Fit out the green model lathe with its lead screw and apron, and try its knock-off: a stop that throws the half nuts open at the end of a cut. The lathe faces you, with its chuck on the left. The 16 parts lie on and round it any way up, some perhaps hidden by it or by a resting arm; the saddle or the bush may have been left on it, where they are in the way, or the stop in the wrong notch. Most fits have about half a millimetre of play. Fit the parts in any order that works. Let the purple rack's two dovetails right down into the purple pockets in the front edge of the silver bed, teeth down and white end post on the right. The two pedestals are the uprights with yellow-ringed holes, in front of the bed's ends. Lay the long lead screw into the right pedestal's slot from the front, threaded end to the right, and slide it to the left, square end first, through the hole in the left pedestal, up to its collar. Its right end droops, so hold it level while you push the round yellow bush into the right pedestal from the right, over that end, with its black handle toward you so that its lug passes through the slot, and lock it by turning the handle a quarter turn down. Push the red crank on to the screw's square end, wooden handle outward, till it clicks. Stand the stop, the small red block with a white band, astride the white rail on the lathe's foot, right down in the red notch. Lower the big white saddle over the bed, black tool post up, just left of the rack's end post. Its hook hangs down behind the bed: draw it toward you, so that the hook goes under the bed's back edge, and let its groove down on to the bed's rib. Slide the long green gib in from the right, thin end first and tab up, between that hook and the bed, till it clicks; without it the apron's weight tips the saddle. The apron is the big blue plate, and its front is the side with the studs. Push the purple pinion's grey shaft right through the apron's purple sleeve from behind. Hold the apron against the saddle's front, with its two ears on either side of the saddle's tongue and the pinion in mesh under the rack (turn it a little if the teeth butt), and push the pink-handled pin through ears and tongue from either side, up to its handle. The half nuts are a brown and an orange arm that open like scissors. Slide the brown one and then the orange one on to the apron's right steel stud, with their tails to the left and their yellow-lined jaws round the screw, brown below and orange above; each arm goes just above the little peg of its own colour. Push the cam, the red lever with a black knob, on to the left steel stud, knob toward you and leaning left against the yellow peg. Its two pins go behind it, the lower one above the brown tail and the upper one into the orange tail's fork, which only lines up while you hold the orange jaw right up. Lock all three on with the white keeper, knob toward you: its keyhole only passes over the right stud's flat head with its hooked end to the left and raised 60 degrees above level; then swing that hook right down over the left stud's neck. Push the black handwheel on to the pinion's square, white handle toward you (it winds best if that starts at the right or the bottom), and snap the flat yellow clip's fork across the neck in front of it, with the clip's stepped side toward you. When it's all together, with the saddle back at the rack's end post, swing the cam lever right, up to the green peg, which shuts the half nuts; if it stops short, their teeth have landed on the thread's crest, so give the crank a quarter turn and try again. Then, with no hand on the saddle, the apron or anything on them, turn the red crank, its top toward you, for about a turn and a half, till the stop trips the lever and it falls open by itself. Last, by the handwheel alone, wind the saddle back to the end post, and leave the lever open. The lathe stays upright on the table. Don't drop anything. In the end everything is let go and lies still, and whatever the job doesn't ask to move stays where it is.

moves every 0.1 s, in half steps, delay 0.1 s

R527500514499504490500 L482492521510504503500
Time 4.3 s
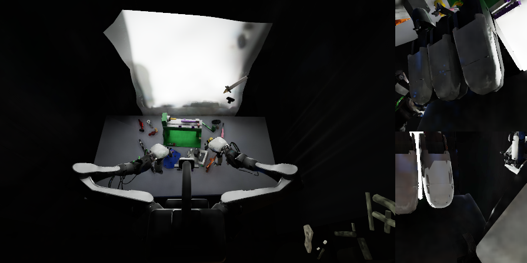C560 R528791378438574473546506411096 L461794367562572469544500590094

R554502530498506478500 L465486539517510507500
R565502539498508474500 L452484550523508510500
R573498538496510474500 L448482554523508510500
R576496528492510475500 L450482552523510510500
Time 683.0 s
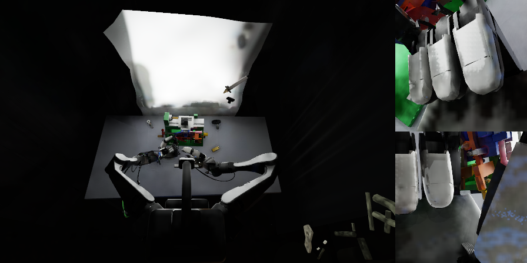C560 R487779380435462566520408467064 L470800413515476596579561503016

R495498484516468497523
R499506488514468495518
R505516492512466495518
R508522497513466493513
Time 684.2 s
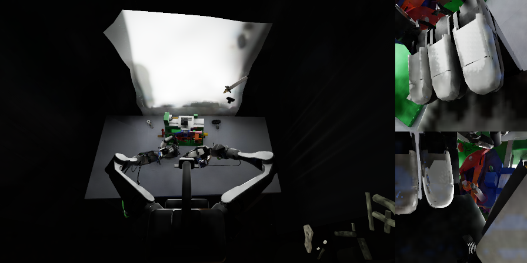C560 R494795378406467497531413463088 L470800413515476596579561503016

R515522515500486496500
R511520513500488496500
R509516513500492498500
R507512511500494498500
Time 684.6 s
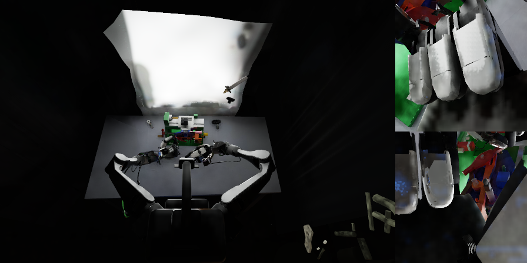C560 R497799380405470489532412466088 L470800413515476596579561503016

R507510509500494498500
R507510509502492498500
R507510509502492498500
R505508508
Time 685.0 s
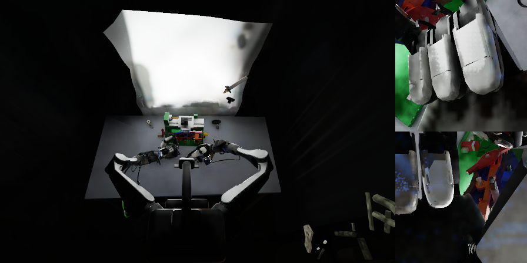C560 R498801381405471485532411467088 L470800413515476596579561503016

R502502506
hold
hold
hold
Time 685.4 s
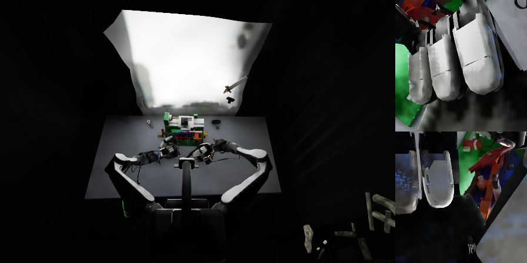C560 R499802381406471484532411467088 L470800413515476596579561503016

R499484512486506503500
R498468524469512506500
R500464530465514507500
R502466530467512507500
R504468528467512507500
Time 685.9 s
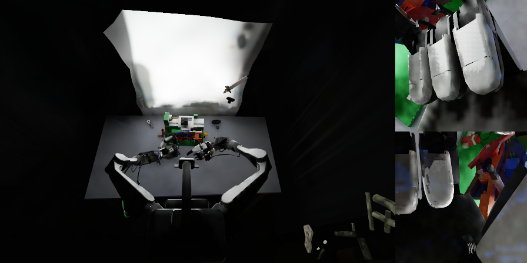C560 R498795386406465501535407485088 L470800413515476596579561503016

R504468530467512507500
R502470530467512507500
R502470528467512507500
R500472528465512507500
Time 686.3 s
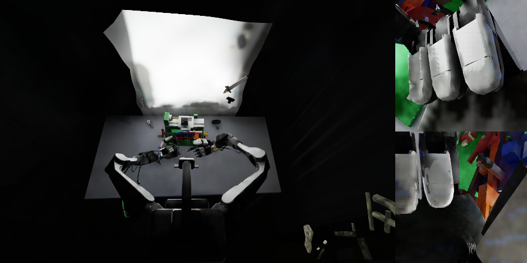C560 R498789392409463518539408504088 L470800413515476596579561503016

R502474528465512507500
R502474528467512507500
R502476528467512507500
R500476528467514507500
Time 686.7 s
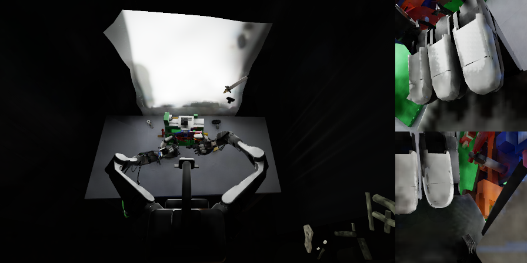C560 R499784398414465536545413523088 L470800413515476596579561503016

R500478528465514507500
R500478526465512507500
R502480526467512507500
R502482528467512507500
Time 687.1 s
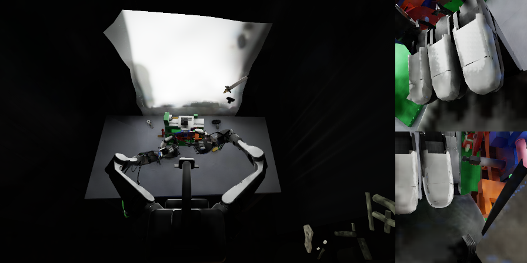C560 R499780404420472553552424538088 L470800413515476596579561503016

R500484528467512507500
R500484528467512509500
R500484526467512509500
R500488526467512507500
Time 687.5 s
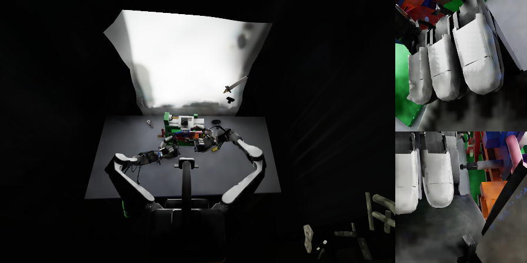C560 R499777410427482566560438550088 L470800413515476596579561503016

R500488526467512507500
R499492516482508505500
R499494514484506503500
R501494516480508504500
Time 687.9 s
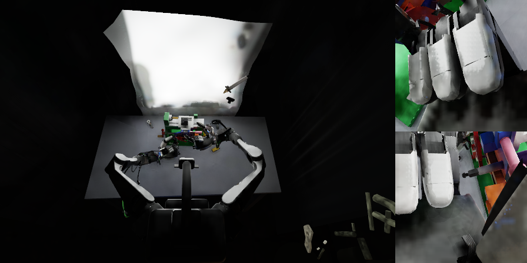C560 R499776414432493573566450556088 L470800413515476596579561503016

R499492514479508506500
R499494508488504503500
R499496508490504503500
R501496512486506503500
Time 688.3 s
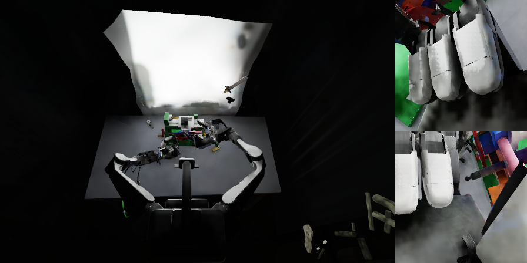C560 R499775416436499577570458558088 L470800413515476596579561503016

R499496514482506505500
R499496512484506505500
R499496508492504503500
hold
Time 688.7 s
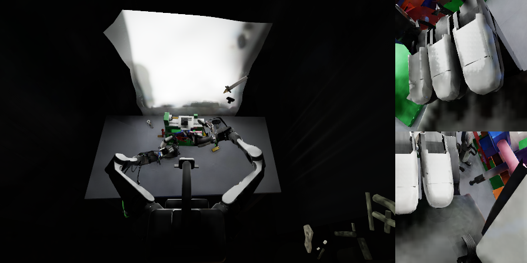C560 R499774419439506579573466559088 L470800413515476596579561503016

hold
hold
L504496498500500506490
L506494496499502512490
L506494498499500516490
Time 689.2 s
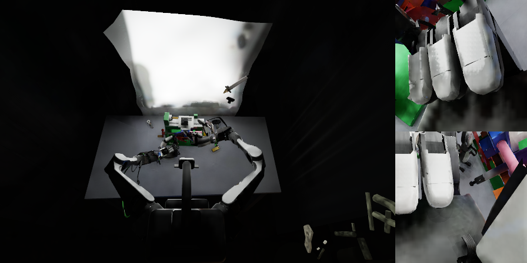C560 R499774419439506579573466559088 L470800413516477596577564503016

L504492498501500516490
L504492498501500516490
L504492498501500514490
L504494500501498514490
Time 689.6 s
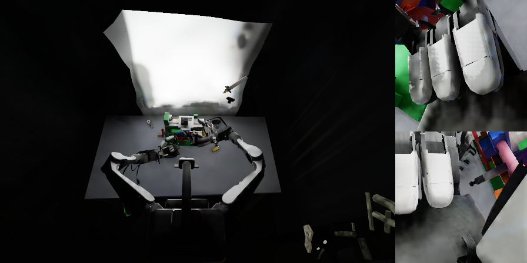C560 R499774419439506579573466559088 L471799413518479596569572503016

L506494498501498514490
L506494498501500516490
L506492498501500516490
L502494500501500510490
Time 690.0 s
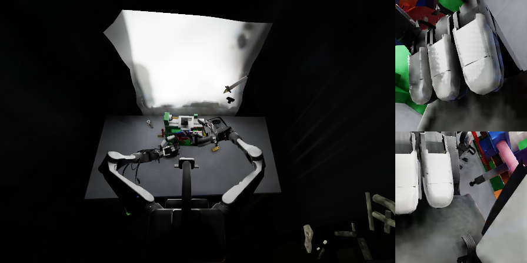C560 R499774419439506579573466559088 L473798412520480596561579504016

hold
hold
hold
hold
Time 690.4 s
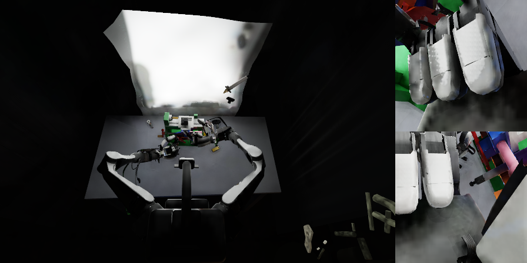C560 R499774419439506579573466559088 L473798412520480596560580504016

L498500502498500494490
L496502504499500488490
L494504504499500486490
L494504506501500484490
L496504506501502490490
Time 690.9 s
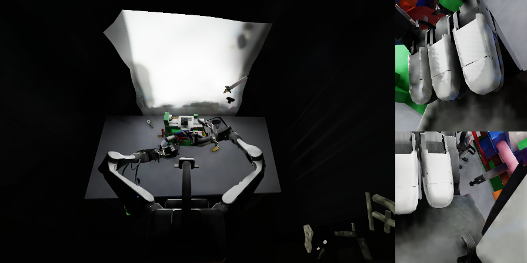C560 R499774419439506579573466559088 L472799413519479596566575503016

L500504504
L502498506502500504490
L504494506501498510490
L506494506501498514490
